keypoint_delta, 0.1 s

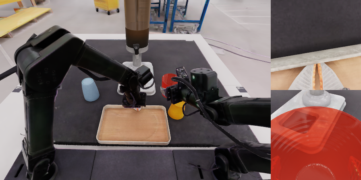R 144 398 437, -37 41 83, 91 -1 41, 68. L 9 525 423, 18 96 19, 98 -16 -15, 3. Camera 545, 0 69 72, 100 0 0

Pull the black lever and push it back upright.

R500500500510500504490500496 L497497516508498505499500505
